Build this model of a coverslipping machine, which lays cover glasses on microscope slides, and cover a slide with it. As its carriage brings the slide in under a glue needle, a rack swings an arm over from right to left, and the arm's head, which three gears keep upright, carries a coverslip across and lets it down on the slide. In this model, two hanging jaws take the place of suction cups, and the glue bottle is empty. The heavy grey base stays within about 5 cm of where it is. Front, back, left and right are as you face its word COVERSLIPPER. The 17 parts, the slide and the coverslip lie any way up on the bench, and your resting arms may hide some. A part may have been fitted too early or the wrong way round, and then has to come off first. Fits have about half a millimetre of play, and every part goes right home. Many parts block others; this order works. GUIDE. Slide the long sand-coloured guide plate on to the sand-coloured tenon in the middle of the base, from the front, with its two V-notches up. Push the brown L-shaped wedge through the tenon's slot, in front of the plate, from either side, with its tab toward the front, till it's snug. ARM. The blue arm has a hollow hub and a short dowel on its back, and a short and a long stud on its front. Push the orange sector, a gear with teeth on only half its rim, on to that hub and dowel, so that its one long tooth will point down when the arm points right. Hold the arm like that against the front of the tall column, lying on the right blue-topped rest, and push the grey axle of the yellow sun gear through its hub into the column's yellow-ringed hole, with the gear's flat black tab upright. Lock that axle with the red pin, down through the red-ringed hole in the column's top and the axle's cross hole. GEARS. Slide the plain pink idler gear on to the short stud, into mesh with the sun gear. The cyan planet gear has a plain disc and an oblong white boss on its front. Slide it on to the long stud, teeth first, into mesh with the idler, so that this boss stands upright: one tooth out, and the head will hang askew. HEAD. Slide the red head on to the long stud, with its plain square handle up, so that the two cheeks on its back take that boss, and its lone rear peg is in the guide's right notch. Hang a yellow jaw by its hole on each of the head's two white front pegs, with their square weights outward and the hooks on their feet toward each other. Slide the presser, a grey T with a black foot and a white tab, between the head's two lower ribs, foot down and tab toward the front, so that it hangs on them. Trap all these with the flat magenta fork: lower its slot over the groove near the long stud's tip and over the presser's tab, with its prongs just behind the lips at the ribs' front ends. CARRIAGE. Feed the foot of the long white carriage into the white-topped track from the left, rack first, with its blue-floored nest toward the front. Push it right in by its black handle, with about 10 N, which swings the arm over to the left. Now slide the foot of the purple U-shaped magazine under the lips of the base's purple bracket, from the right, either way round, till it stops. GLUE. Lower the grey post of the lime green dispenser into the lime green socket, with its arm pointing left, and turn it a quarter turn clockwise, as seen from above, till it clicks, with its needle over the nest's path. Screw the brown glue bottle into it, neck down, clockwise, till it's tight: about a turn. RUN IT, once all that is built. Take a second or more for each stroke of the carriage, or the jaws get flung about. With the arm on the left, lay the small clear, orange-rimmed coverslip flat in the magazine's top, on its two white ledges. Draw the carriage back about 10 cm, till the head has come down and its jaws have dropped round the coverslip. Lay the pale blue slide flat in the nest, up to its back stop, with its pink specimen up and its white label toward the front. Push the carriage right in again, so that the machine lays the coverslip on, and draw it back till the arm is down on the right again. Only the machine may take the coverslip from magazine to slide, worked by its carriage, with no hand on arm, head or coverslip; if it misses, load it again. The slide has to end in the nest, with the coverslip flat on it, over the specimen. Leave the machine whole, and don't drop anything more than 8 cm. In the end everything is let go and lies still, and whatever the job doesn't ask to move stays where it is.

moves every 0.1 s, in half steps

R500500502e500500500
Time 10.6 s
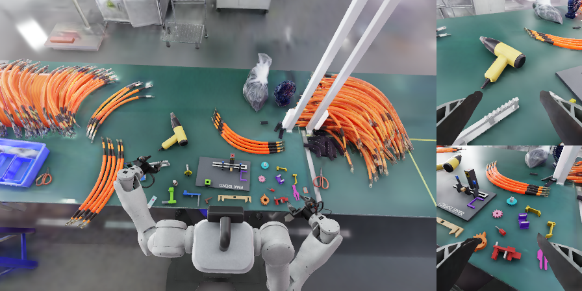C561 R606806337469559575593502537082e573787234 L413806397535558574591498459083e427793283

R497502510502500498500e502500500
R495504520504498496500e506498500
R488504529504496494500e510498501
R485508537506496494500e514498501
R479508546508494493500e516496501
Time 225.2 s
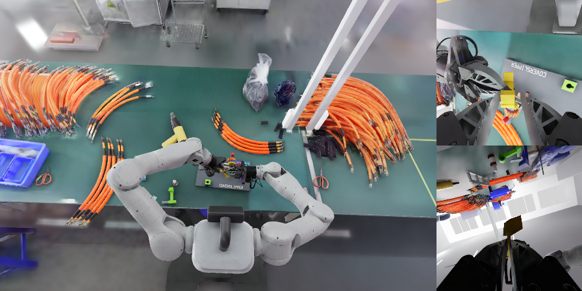C561 R511788368400503503496469405004e615760302 L510783367551586500415550487024e418693325

L502500502500500500470
L500500500500500502484
L500500500500500500484
L500500500500500500484
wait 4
R500500500500500500523
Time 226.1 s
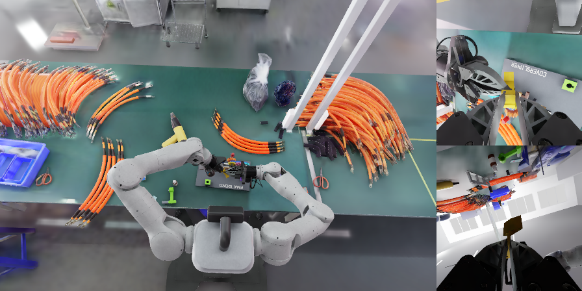C561 R511788368400503503496469405007e615760302 L510783367551586500414550487017e419693325

R500500500500500500523
R500500500500500500515
hold
hold
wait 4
R510500499
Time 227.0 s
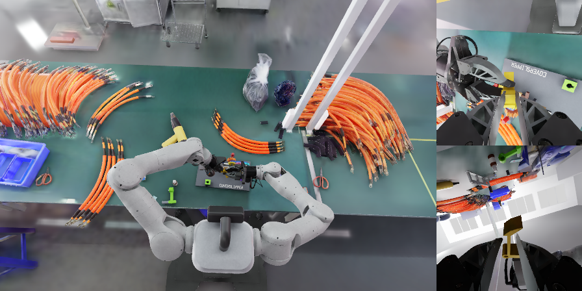C561 R511788368400503503496469405025e615760301 L510783367551586500415550487017e419693325

R520498499
R528500502
R522502502
R520502503
R520502501
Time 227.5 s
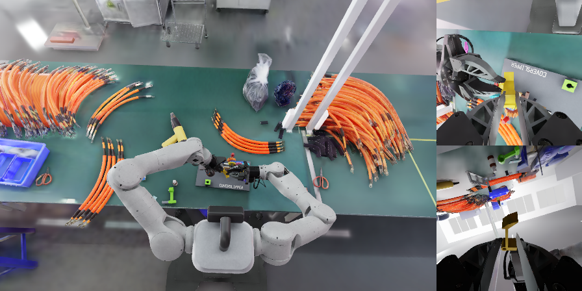C561 R516788367400503503497470405025e616759300 L510783367551586500415550487017e419693325

R522502502
R520502503
R518504503
R514504501
R516496501498502500517
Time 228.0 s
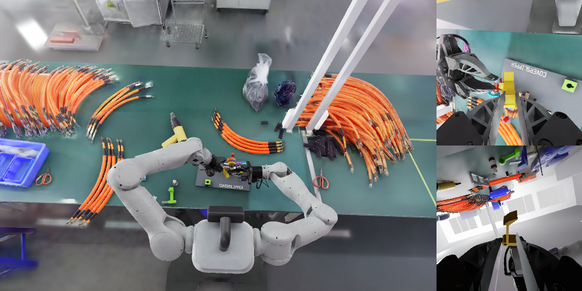C561 R519788367400503503497470405025e617758299 L510783367551586500415550487017e419693325

R520486501498502500517
R522484500500502498526
R520482501500500498518
R512488501500500500509
R506496502
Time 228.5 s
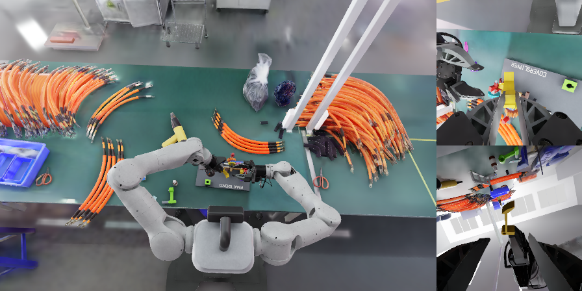C561 R523784368400503503496469405059e619755297 L510783367551586500415550487017e419693325

R502500500
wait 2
R526522502501500492500e506490498
R591578508508502469500e514470493
R675632512512504443500e523450484
R737646500507504431500e525444478
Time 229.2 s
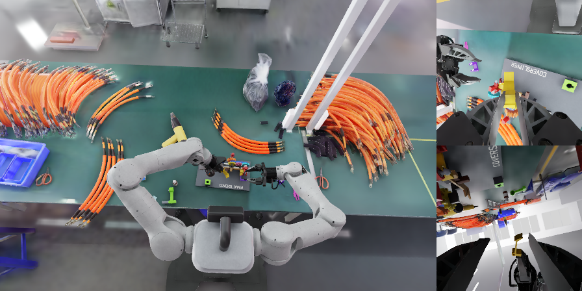C561 R548803367405530504489477403059e622749295 L510783367551586500415550487017e419693325

R741618483502504436500e520450477
R673570480499504458500e513466481
R574524491499504484500e505486492
R516506497
hold
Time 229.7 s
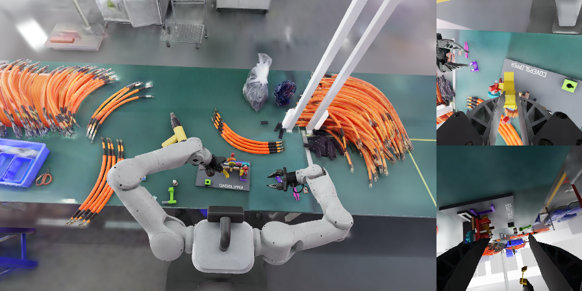C561 R576816364415552506482481404059e625743292 L510783367551586500415550487017e419693325

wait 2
L504500504e502500502
L513498511500492500490e510496505
L526496522498484498490e521494511
L536494532498478498490e531492518
L547496543496470498490e544490523
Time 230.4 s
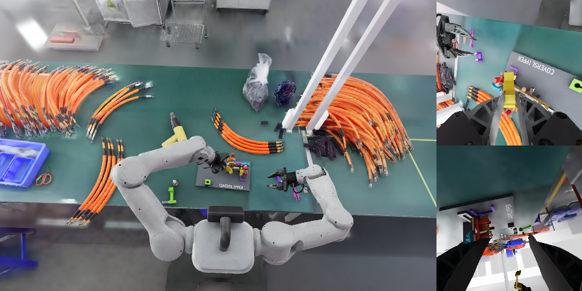C561 R576816364415552506482481404059e625743292 L516781373551586506418551473017e424691328

L555498546494464496490e554490526
L559500548494460498490e562490528
L561504544492458501490e570492527
L563508538490456503490e576494527
L562514528486454505490e582498526
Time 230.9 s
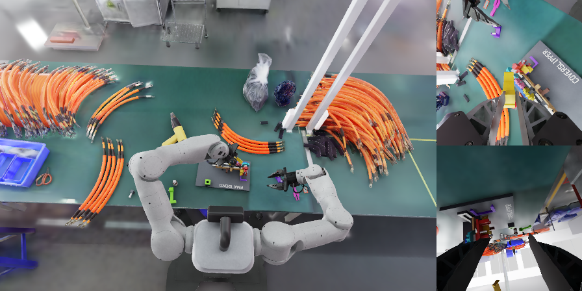C561 R576816364415553506482481404059e625743292 L530781386546587520437547438017e440689334

L561520516484452507490e586502522
L558528500483454509490e587504518
L555532482481456511490e589508514
L550536466479458515490e587510510
L547536453479464515490e582514504
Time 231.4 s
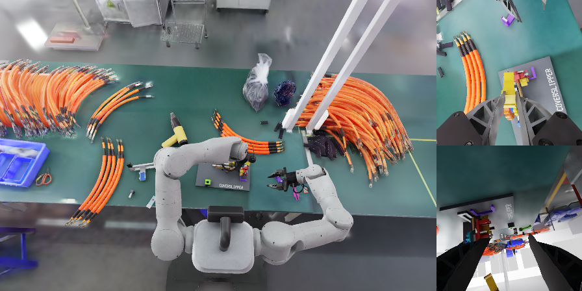C561 R576816364415553506482481404059e625743292 L543788383527594520467528410018e462690338

L542536439477466516490e578516501
L535532431477470518490e572516497
L531528430479476517490e564516496
L525524430481480515490e554516494
L520520438485486513490e542512495
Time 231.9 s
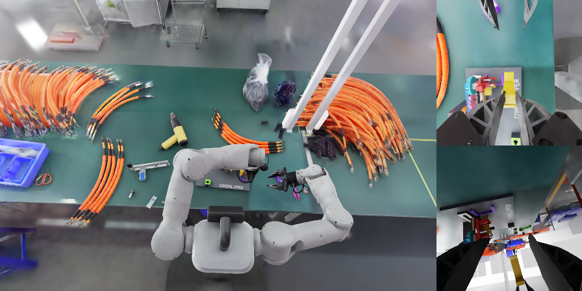C561 R576816364415553506482481404059e625743292 L550795366508600505489506401018e477694337

L515514455489490509490e532510496
L508508473492494505490e518506497
L503504490e508504499
hold
hold
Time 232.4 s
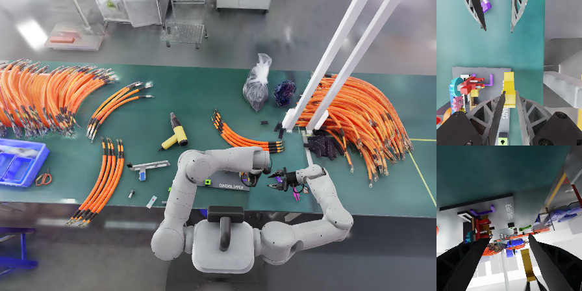C561 R576816364415553506482481404059e625743292 L551797361505600501493501400018e481696337

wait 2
L505512508e502514506
L514538531500502498490e508548522
L517576549e510588535
L514612555e513618537
L503630544e512628529
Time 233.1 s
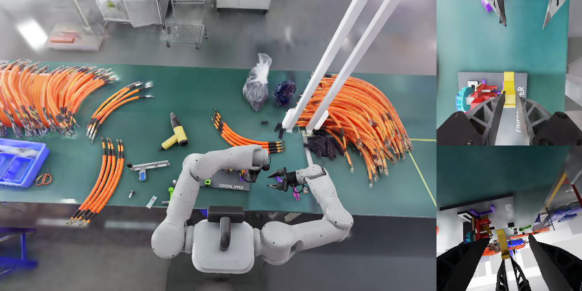C561 R576816364415553506482481404059e625743292 L554812373506600503492503400018e483712342

L492622529496498500490e509612515
L489586511e506576506
L496540498e504534502
L500510498
hold
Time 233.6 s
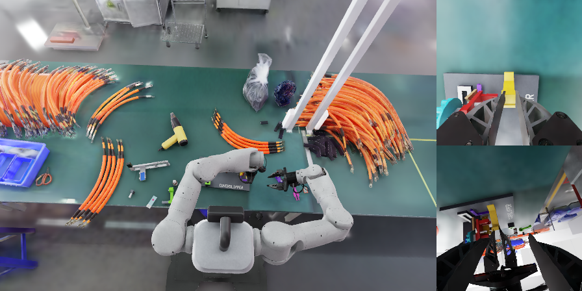C561 R576816364415553506482481404059e625743292 L552826376506600501493501400018e485726344

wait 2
L500500506500500502490
L501500512
L501500512
L499500510
L501500512
